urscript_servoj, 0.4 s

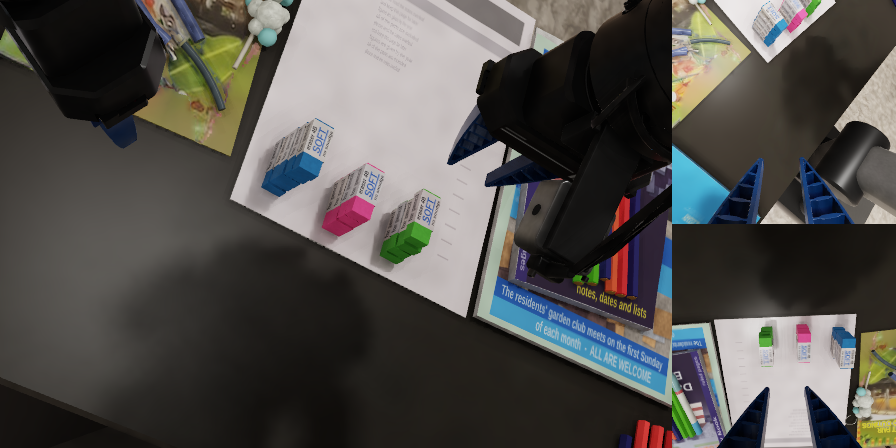R joints -66 -26 41 -84 -56 107 149, 410 -54 158, 1 0 -100, 3 100 0, 29. L joints -20 70 -16 -115 98 71 99, 308 192 175, 6 -56 -83, -65 -65 39, 28. Camera 34 275 708, 43 -36 -83, 25 -83 49
servoj([-1.1497, -0.4474, 0.7087, -1.4647, -0.9707, 1.8757, 2.6015]) # right
rq_move(183) # right
servoj([-0.3411, 1.2280, -0.2850, -2.0075, 1.7053, 1.2437, 1.7273]) # left
rq_move(185) # left

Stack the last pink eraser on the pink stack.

halt
